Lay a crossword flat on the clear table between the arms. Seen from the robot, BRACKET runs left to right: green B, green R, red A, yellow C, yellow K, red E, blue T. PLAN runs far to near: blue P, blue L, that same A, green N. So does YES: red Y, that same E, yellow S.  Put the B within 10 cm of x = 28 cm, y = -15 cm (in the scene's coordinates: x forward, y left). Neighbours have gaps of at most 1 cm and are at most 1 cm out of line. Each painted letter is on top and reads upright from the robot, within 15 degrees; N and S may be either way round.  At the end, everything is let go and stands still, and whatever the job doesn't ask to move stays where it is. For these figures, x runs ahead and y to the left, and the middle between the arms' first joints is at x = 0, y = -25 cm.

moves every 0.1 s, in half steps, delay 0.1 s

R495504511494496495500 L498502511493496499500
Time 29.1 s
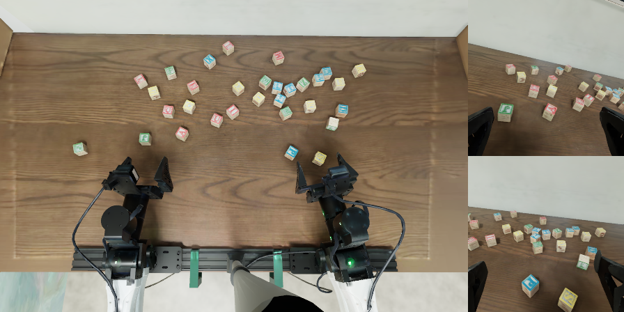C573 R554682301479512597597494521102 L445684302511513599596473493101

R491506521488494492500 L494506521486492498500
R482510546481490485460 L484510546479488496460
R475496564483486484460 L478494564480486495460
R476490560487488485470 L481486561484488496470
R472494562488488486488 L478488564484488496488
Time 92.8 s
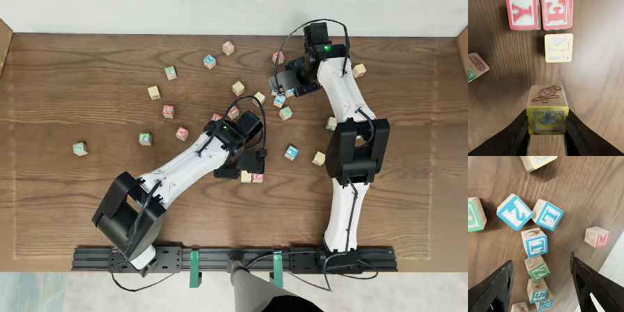C573 R546707371485595527463470588054 L499708301503600504494504400030

R511502524504488490500 L508496483503484497490
R508502518503490491500 L505492489503486497490
R507506513501492493500 L503494494503490497490
R505508510501494496500 L500500497501492499490
R504512507 L499504499501494501490
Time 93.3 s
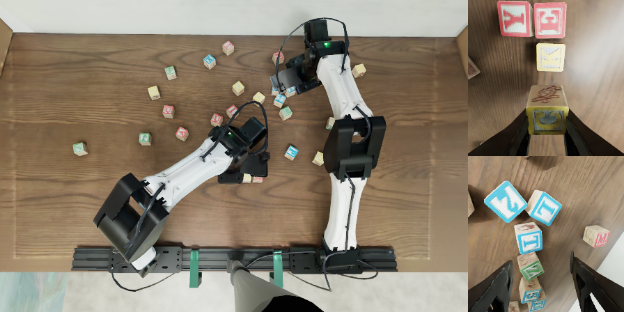C573 R548708374487596527458470586054 L500710299502600504499504400030

R504514507500496497500 L500510497500494503490
R503516506 L499514499499494504490
R502516504 L497510497499494504490
R500510503 L497504500
R500506503
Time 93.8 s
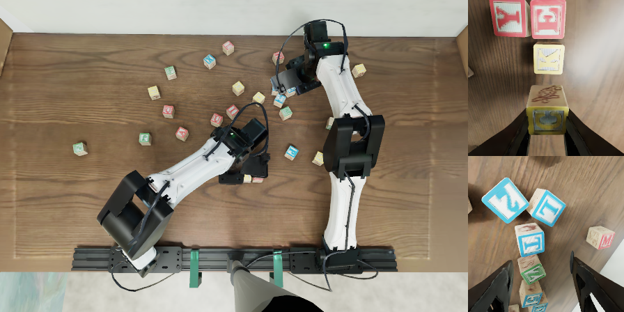C573 R548710374487596526458471586054 L500712298501600502499502400030

R500504503
R501504501
R501504501
R501506501
R501504501
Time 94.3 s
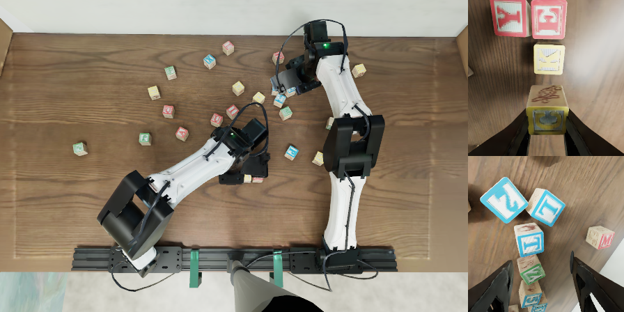C573 R548710374487596526458471586054 L500712298501600502501502400030

R501504501
R501504501
R501506501
R501504501
R501504501
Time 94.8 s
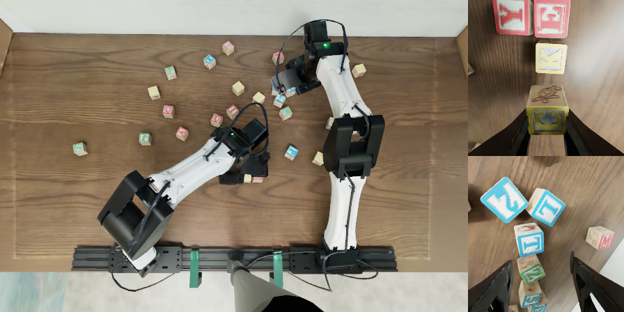C573 R548710374487596526458471586054 L500712298500600503502503400030

R501504501
R501504501
R501504501
R501504501
hold
hold
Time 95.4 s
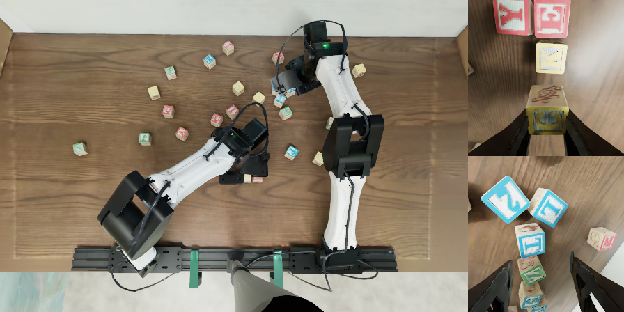C573 R548711374488596526457471585054 L500712298500600503502503400030

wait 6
R494512500497500500500 L497512497497500503490
R489524498 L493526496493500507490
R490534496494498500500 L496536496492502509490
R491536495493498499500 L498544496490502510490
R491538492492500500500 L500546497492502509490
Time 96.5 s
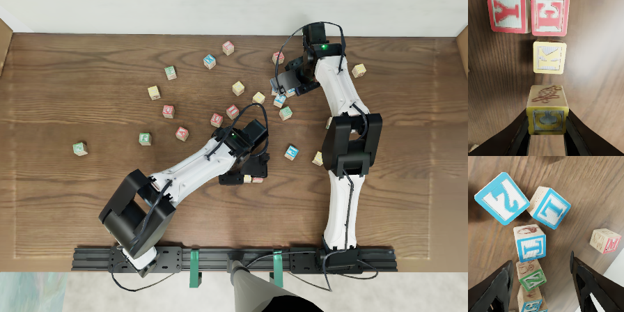C573 R548714375488596525456472586054 L500714298498600501502501400030

R493528493 L503534500495502506490
R491516497 L501530501496502504490
R491512497 L503530500496502504490
R490518496497498500500 L503534500496502504490
R491526492 L503536500495502506490
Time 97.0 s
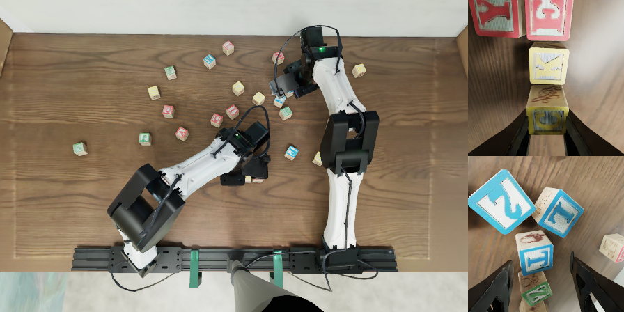C573 R548718375488596524456474586054 L501718298497600500501500400030

R491528492494498500500 L501534499495502506490
R491520492 L500528500495502506490
R491514492 L500520500
R491508492 L500516500
R491508492 L501516501
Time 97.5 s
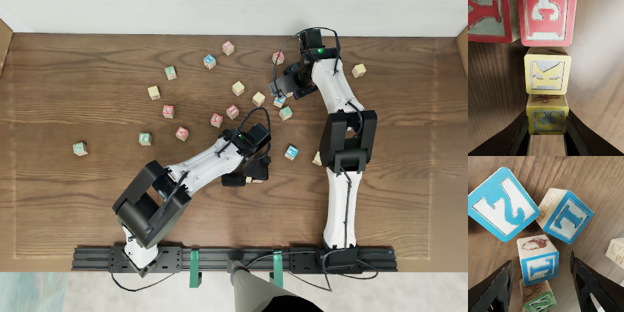C573 R548721375488597523456475586054 L501720298496600498501498400030

R491508492 L501516501
R491508492 L501516501
R491508492 L501514501
R491508492 L501514501
R491508492 L501510501
R491508492 L502506504
R491508492 L502506504
R493508493 L502506504
R496508493 L502506504
R497506494 L502506504
R497506494 L502506504
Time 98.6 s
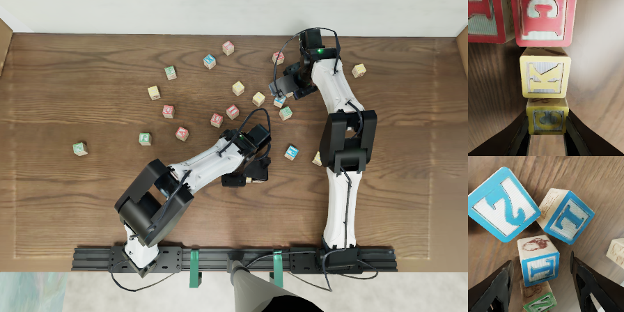C573 R548721375488597522456475586054 L500722297494600497501497400030

R497506494 L503502506
R497504494 L503498506
R497504494 L503498506
R496504496 L504498507
R497502497 L503498506
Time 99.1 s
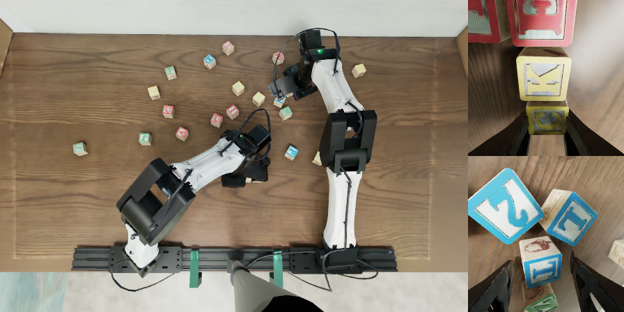C573 R548721374488597522456475586054 L500723297494600496501496400030

R497502497 L503498506
R497502497 L504498507
R497502497 L503498506
R497502497 L506498505
R497502497 L506498505
R497502497497500500464 L504498507501500499515
R497500497500500500464 L504496507503500497515
R497500500500500500483 L506496505503500497510
R496500499500500500486 L503496506
R497500497500500500486 L502496504
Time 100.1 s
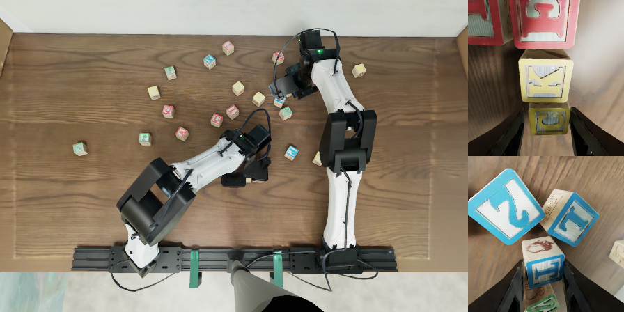C573 R548722374488597522456475587033 L501723297494600497501497400043

R497500497500500500486 L503496503
R497478500503500500490 L503482506504500496500
R496454502507500501490 L504466507507500493500
R496420502513500501490 L506442505511500488500
R497386503520500502490 L504420507515500484500
R493366493521504504490 L499412513518492481500
R490356485523508505490 L491422516518482481500
R485380458519514507490 L472444523512470484507
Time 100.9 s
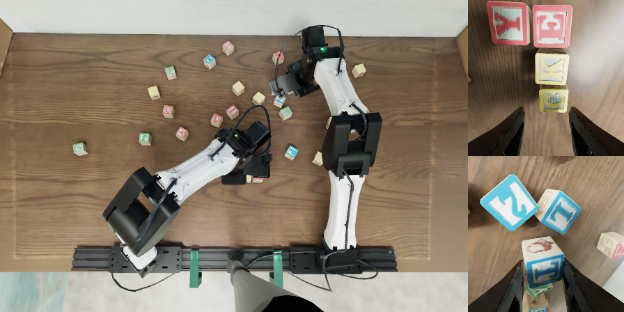C573 R548714373488596526457472586033 L502713299502600504501504400043

R478410436513518507490 L454460528508462486507
R478432438510518507490 L450474530505462489500
R480444434509518505490 L453480530505462489500
R482450431509520505490 L453482533504464487500
R482452426507520504490 L449482534504462487500
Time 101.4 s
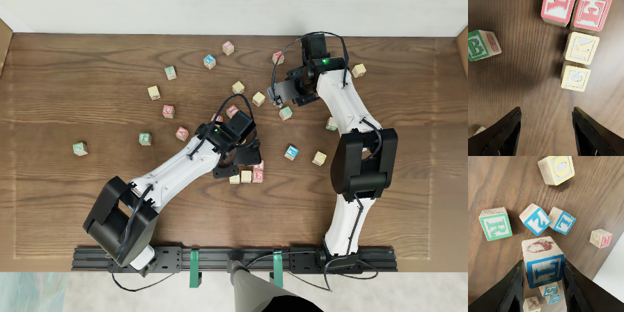C573 R545705360487595529464468588033 L495708305506599511520509402049

R481452427509520505490 L449484534504462487500
R481458424509522505490 L451484534502462486500
R482462426507522507490 L453486533502464486500
R482466426507522507490 L453488533502464486500
R482468426507522507490 L451486531502464486500
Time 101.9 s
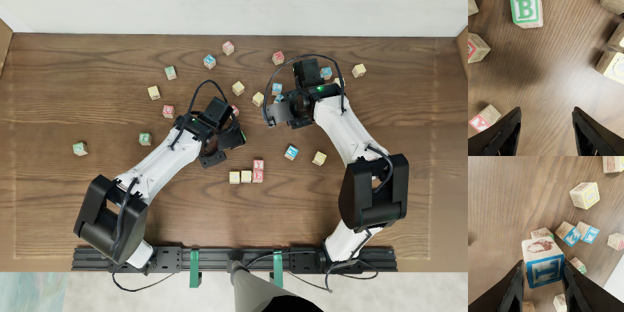C573 R540704342488595529472469591033 L485708314508599515542510410049

R482470426509522505490 L453486530505464486500
R482470428510522507490 L453486533505462486500
R482472428509524508490 L451486531505462486500
R485474428507524507490 L453486533505464486500
R482478428507524507490 L451488531502464486500
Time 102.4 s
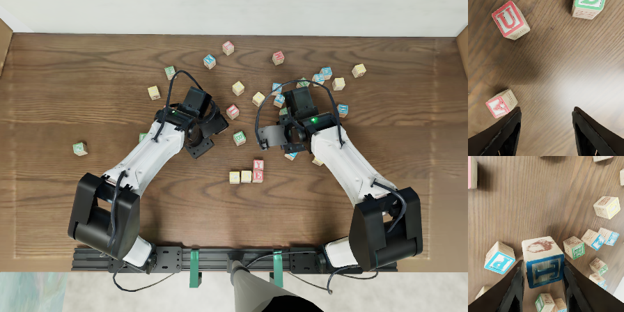C573 R536704325489595530481469593033 L476708322509598520561510421049

R482480428509524508490 L451490531502464486500
R484482430509524508490 L454492534502464486500
R485486431507526507490 L457496537502462486500
R487488438507526507490 L461498535502462486500
R490490447507526507490 L466500534504464487500
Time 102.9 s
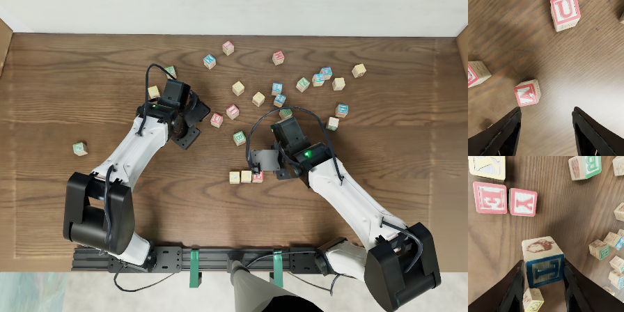C573 R531705308489595530490469594033 L466707328510597524577508437049

R498488465506522505490 L475496526502474489500
R501494476504522504490 L481502520501476490500
R501500482503520503490 L485508519498476490500
R501504482503518503490 L486508517498476490500
R501496490504514504490 L488504513500480492500
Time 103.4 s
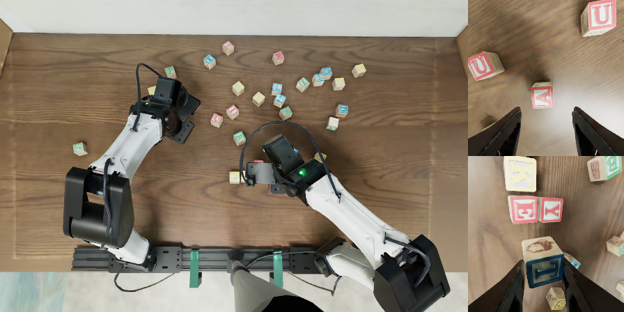C573 R530708300492595530498470595033 L462709332509596526586506448049

R500494500506510503490 L490502513501486493500
R499492507504508501490 L495508509500490494500
R499496507503506500490 L495514506496492496500
R500502506 L494518503494492497500
R500504506501504499490 L494516503494494497500
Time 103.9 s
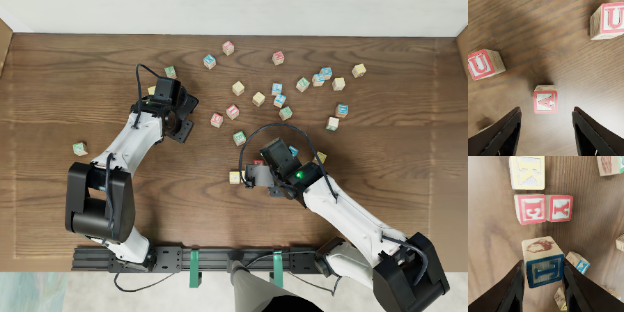C573 R530710298494596528501472596033 L461712333509597525588504453049

R499502504 L495508506497494497500
L495502506498494496500
R499494504 L495498509501494496500
R500492506 L495496509501494496500
R500492506 L495494509501494496500
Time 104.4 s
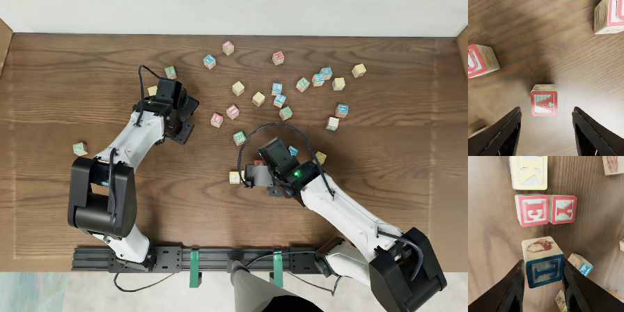C573 R530711298494596528501472596033 L461714333508597523588504453049

R500492506 L496494507501494496500
R500492506 L496496507501494496500
R500492506 L496496507501494496500
R499492504 L495496506501494496500
R499494504 L496496507501494496500
R497494503 L495496506501494496500
R499494501 L495496506501494496500
R499494501 L495496506501494496500
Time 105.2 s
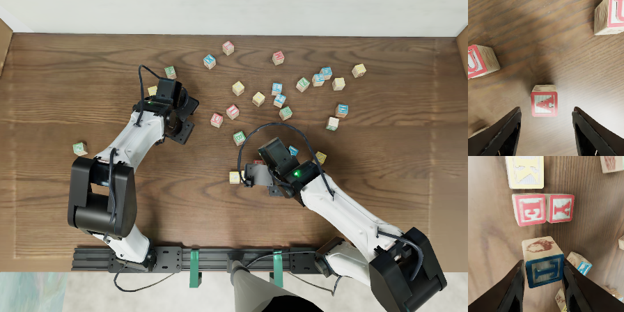C573 R530711299495596528503472596033 L461714333508597523588504453049

R499494501 L495496506501494496500
R499494501 L495496506501494496500
R499494501 L496496504501496496500
R499494501 L499496504
R499494501 L500496503
R499494501 L501496501
R497494500
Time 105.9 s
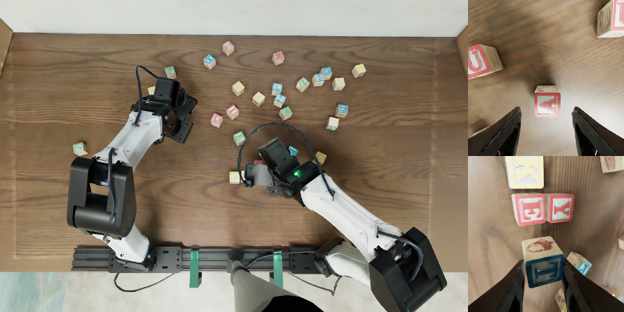C573 R530711299495596529503471596033 L461714333509597524589502455049

R497494500
R499496501
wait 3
L499496501
R500512500496502499490 L499510501497498500500
R501526499493502496490 L500522500494498500500
R500536497490502493490 L500532500493498502500
R498542496488500492490 L500534500493500502500
R498540496490500493490 L499530499493500502500
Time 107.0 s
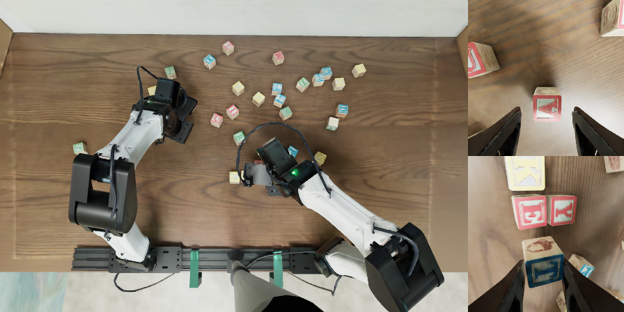C573 R530713299496596527503473596033 L461717333509597522590501456049

R498530496491500495490 L500522497
R500528494491500495490 L500520500
R497528494494498495490 L500520500
R494528497494498495490 L500524497494500500500
R497528497494498495490 L498526496493500502500
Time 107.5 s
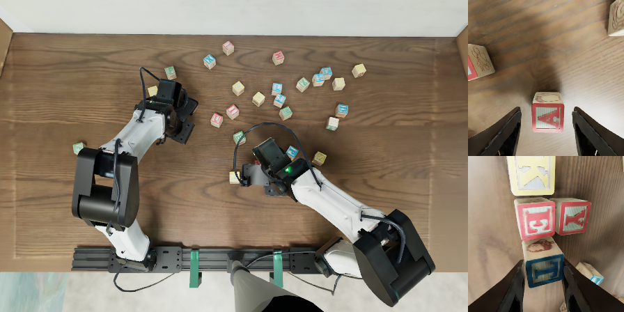C573 R529717299498597524502476597033 L461720334509597521590501456049

R498528496493500496490 L498524496493500502500
R500520497494500497490 L500516497
R501516496494500497490 L500510500
R500514494 L500506500
R500514494 L500508500
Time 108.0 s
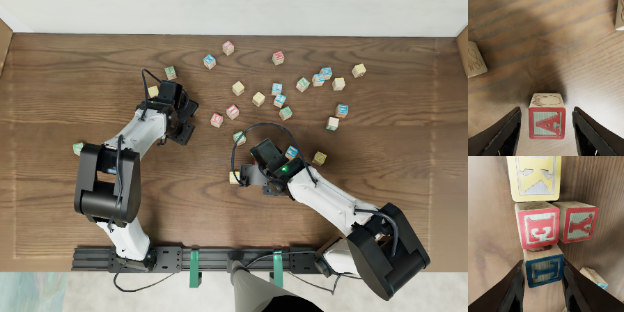C573 R529719299499597523502477597033 L461722333509598518590500456049

R501514496 L500506500
R501514496 L500506500
R500514494 L500508500
R500512494 L500508500
R501512496 L500506500
R501512496 L500506500
R500512494 L500506500
R500512494 L500508500
R501512496 L500506500
R501512496 L500506500
R501512496
R500512494
R500512494
R501510496
R500508497
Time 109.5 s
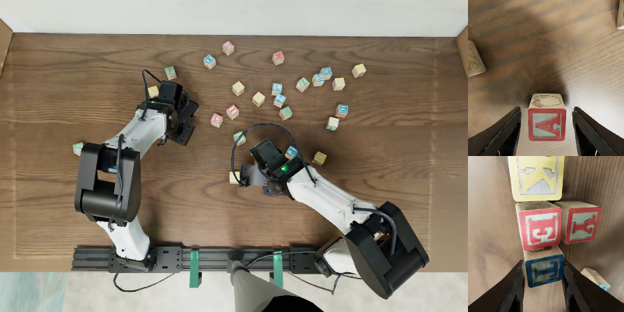C573 R529720299499597523502477597033 L461723333509598518590500456049

R500508497
R500508497
R500508497
R500508497
R500506497
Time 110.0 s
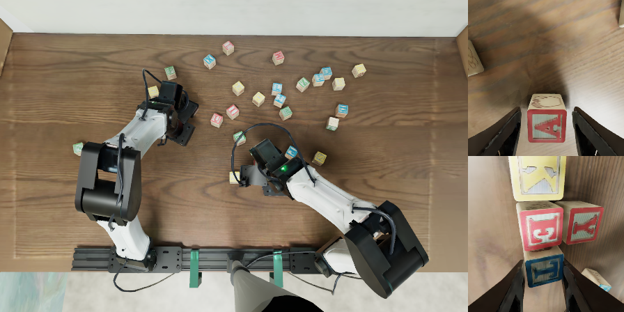C573 R529720299500598522501478598032 L461723333509598517590500456049

hold
hold
hold
hold
R500502500500500500519 L500500500500500500468
R500502500500500500519 L500500500500500500468
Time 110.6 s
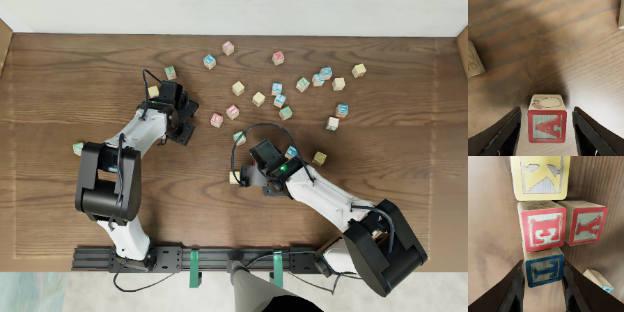C573 R529721299500598522501478598035 L461723333509598517590500456041

R499500499500500500513 L500500500500500500485
L500500500500500500489
L500500500500500500489
L500500500500500500489
R500486500504500501500 L500480503506500500490
R499470501509500505500 L502462504510500498490
R497448503513500510500 L502434504517500497490
R499432501517500514500 L500406506523500497490
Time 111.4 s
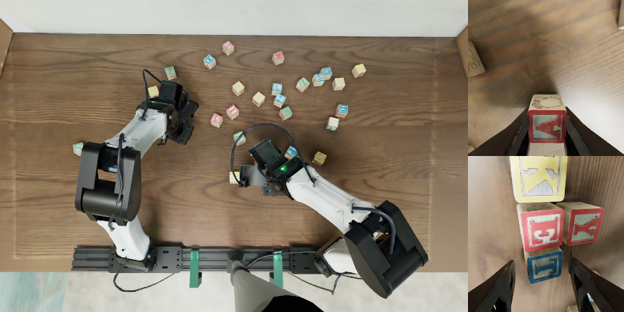C573 R529719299499597523501477597050 L461722334509598518590500456029

R499432510517510516500 L504398498524506495490
R500440517516518518500 L505410491521512498490
R507454537512532519500 L515434478514522500490
R506458558511542521500 L524450465510530501490
R508460579509550522500 L533464457507536501490
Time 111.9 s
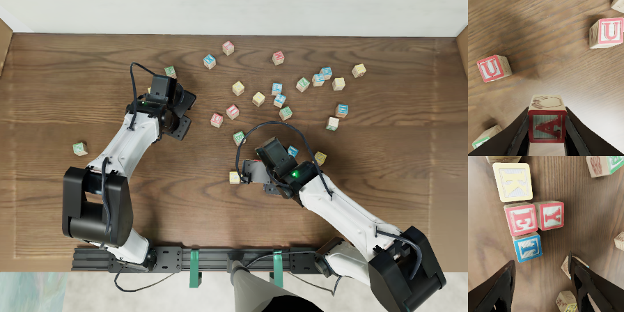C573 R529710301493594532512469594050 L461707335511595530588504453029

R505470590506552522500 L542476449504540501490
R507482592503552523500 L546490439500542503490
R507486592501552523500 L546498436500542503490
R507486592502550524500 L543500436500540503490
R507484592502550524500 L542498438500540503490
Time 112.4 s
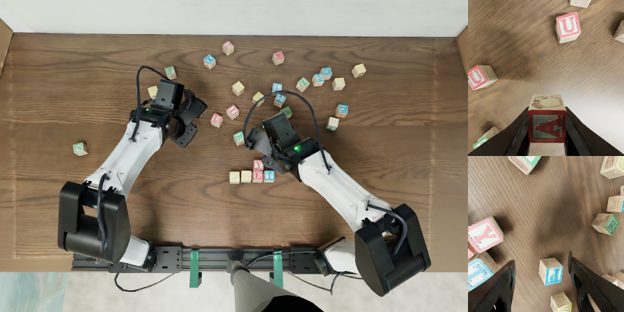C573 R531707318494593537545470584050 L468704328516594530577507437029

R508484590502552524500 L542498438500540503490
R507484592503552523500 L541498437500540503490
R508486590503552523500 L541500437499540501490
R511488590502552524500 L541500437499540501490
R514488590502554524500 L541500437499540501490
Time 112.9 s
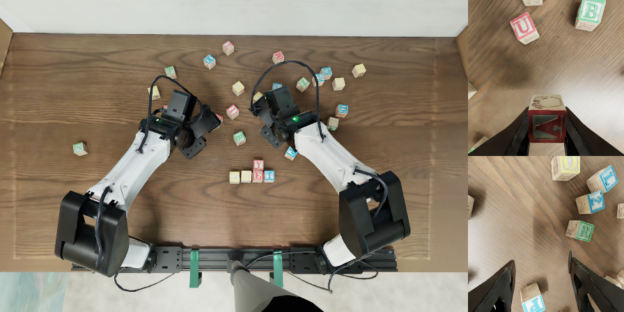C573 R532707336495592539572476565050 L476704321520594526562509422029

R514490590502554524500 L539500435499540501490
R514490587503552523500 L538500437501540501490
R514490587503552523500 L538502437501540501490
R517490587503554523500 L538502437500540500490
R517490590503554523500 L536502438500540500490
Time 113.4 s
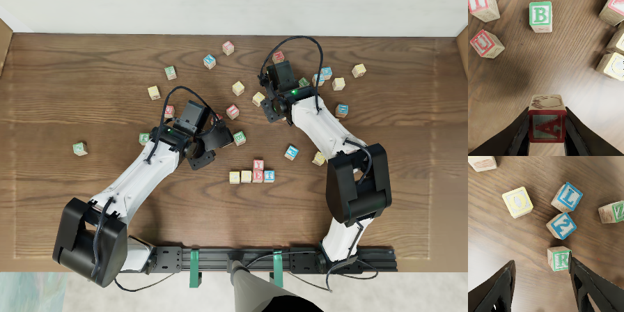C573 R533707353497591541591485539050 L483704312523595522544510411029

R518492589503554523500 L535502437499540501490
R520492587503554523500 L533504435499540501490
R517494560503540517500 L523504447499530501490
R517496555503538514500 L518506451499528501490
R518496550502536513500 L516506454499528501490
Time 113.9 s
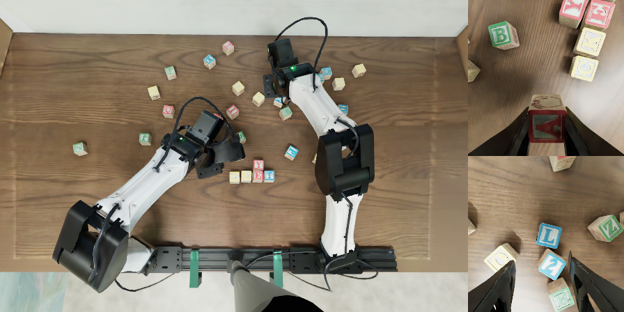C573 R534708368499591542599497511050 L490705305526595518525511404029

R519496553505536513500 L516508451499528501490
R522504543503536511500 L511514456496528502490
R522508535502534510500 L507520460494526503490
R519508526500528506500 L506520464493522502490
R522510518500520503500 L502526466492518503490
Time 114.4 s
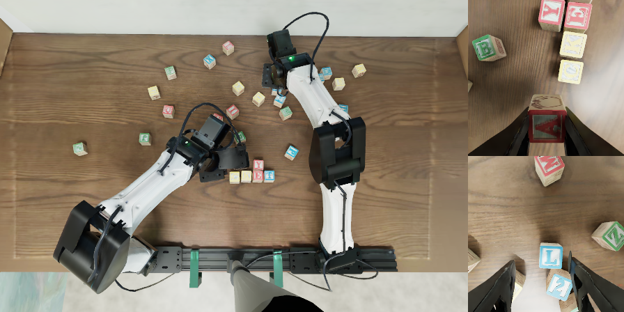C573 R534709375499591543600504492050 L493706302527595515514512402029

R520508514500514500500 L499530469490514505490
R522510512500510497500 L499534469489512506490
R520512514500508497500 L499534472487510505490
R520512511500506497500 L499532472489510503490
R520506511 L499524475492510503490
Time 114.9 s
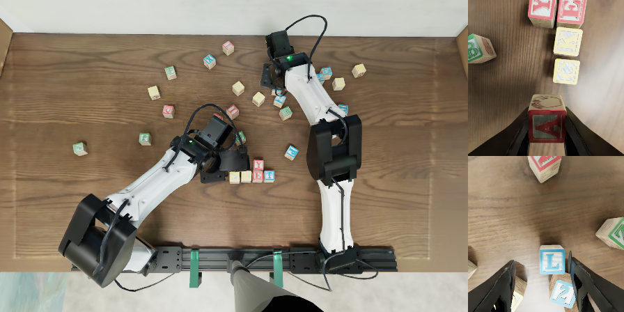C573 R535713376500591541599505487050 L493709301525596511511509401029

R520500511503504497500 L499516475493508502490
R520498511503504497500 L501514476494508500490
R520498511503504497500 L501512476494508500490
R520498511 L501512476494508500490
R520498511 L499512475494508500490
R520498511 L499512475494508500490
R520498511503504497500 L499512475494508500490
R520498511 L499512475494508500490
R520500511 L501512476494508500490
R520498511 L499508480496508499490
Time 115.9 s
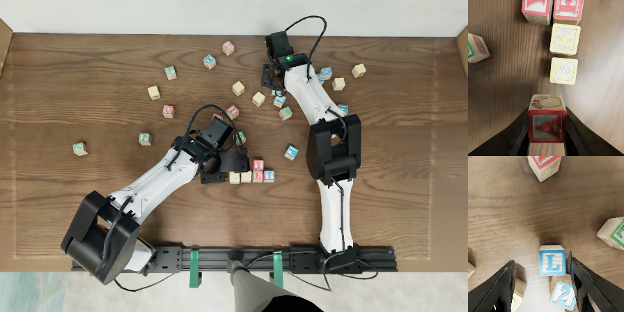C573 R535713376500591541599505487050 L493711300524597509509507401029

R519498509 L501504487
R521498509 L500504489
R521498509 L500502492
R521498509 L500502492
R519500509 L500502492
R519500509 L500502492
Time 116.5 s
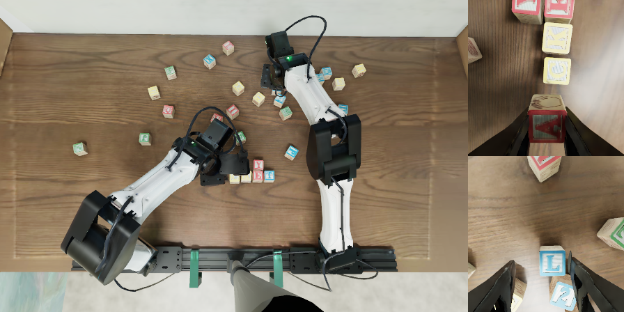C573 R535713376500591541599505487050 L493712299525597507507506400029

R517500508 L498500493
R514500505 L500500494
R513500507 L500500494
R513500507 L500500494
R513500507 L500500494
R513500507 L500500494
R514500505 L500500494
R513500507 L500500494
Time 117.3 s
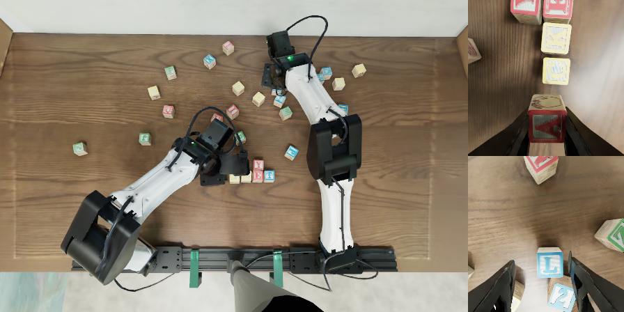C573 R535713376501591541599505486050 L493712299525597507507506400029

R511500505 L498500496
R509500505
R507500504
R507500504 L503496500
R507500504 L503496500
R509512503499502499500 L500510497497500503490
R510522501 L498524496493500504490
R510534501496502499500 L500536497492500506490
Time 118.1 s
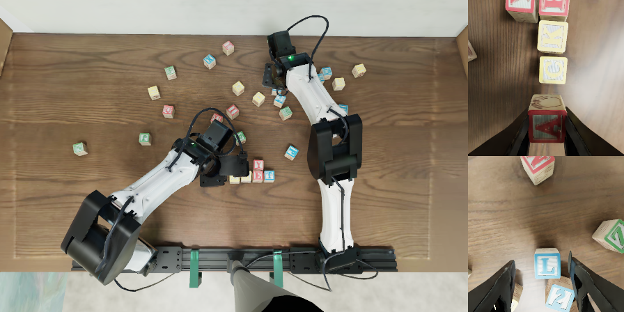C573 R536713377501591541599505486050 L493712298524597506506505400029

R510540498493502499500 L503540497490500507490
R510542495491502497500 L503536497492500506490
R507532496493502499500 L503526497494500503490
R506520500 L504522501
R506516503 L504522498494502503490
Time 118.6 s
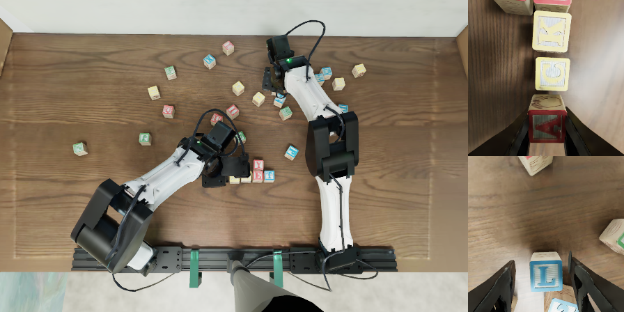C573 R537719376502592539599504485050 L494718298522597502506501400029

R506518503 L504526496494502503490
R506520503 L506524497
R506522500 L506520500
R506520497 L503518497
R507520496 L500514497
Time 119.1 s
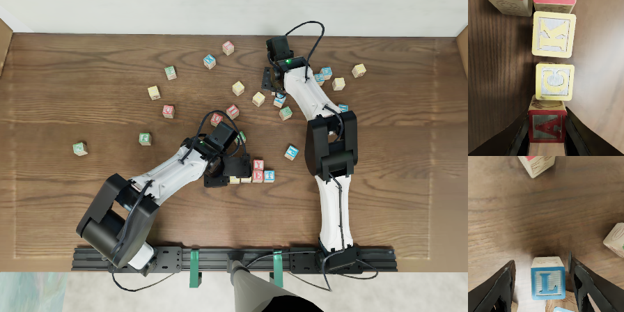C573 R536720378502592540599504485050 L495721298522597502505500400029

R508516494 L498512496
R507514496 L500510497
R507514496 L498510496
R507514496 L498510496
R507514496 L500510497
R507514496 L500510497
R507514496 L500508497
R507514496 L500510497
R505514494 L500510497
R505512494 L500510497
R504508496 L500510497
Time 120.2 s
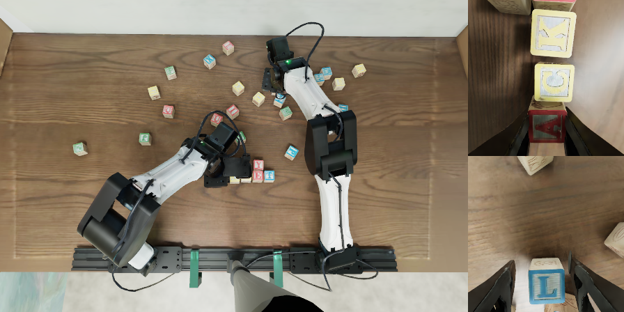C573 R537721377502592539599504485050 L495721298522598501505500400029

R504508496 L500510497
R504508496 L500506497
R503508494
R501508496
R501508496
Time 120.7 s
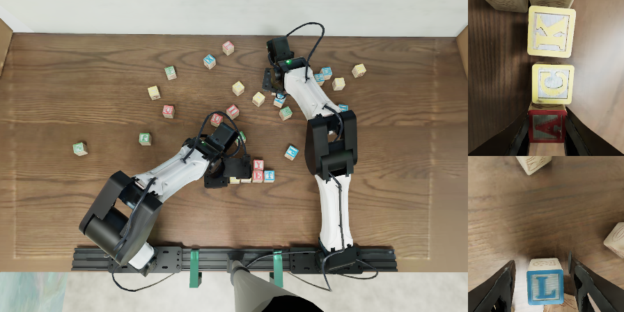C573 R537722377502592539599504485050 L495722298521598500505499400029

R501508496
R501506496
R501506496
R501506496
R501506496
R501506496
R501506496
R501506496497500500468 L500500500499500501515
R501504496499500499468 L500500500499500501515
R501504499499500499485 L501500501500500500511
R501502499499500499489 L502496504
R501502499499500499489 L500496503
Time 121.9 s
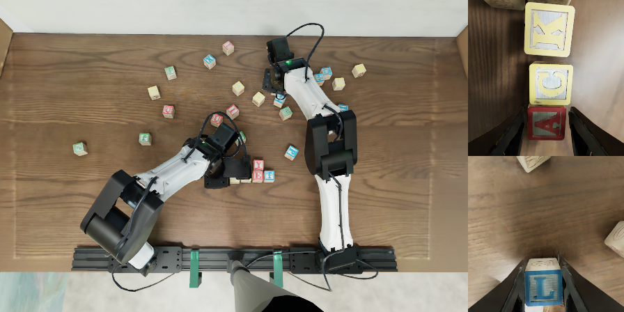C573 R537722377502592538599504485030 L494723297521598499504498400043

R501502499499500499489 L502496504
R500478500503500500490 L503480506504500498500
R500454503507500501490 L503464506508500494500
R500418503511500502490 L506442508514500491500
R500382503519500504490 L506418511521500487500
R494360500524498506490 L496416513522490485500
R490346499529498508490 L485424513519478488500
R478364485526496508490 L451446514513466493507
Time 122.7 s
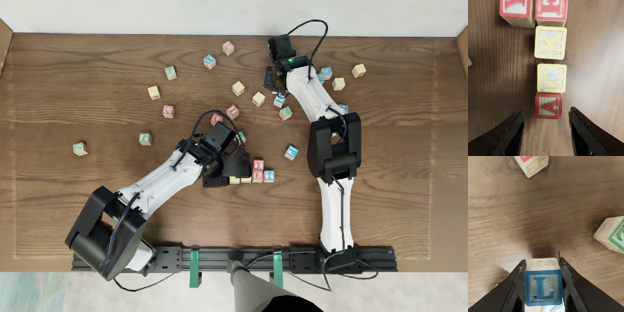C573 R537715376502591541599505485030 L495713298526596507505506400043

R467392468519496507490 L424462516507454496507
R469424471513496507490 L428476518506460500500
R461438466511496505490 L426480521506460500500
R456444459511494505490 L417486521504460501500
R458440460511496505490 L414488521504460501500
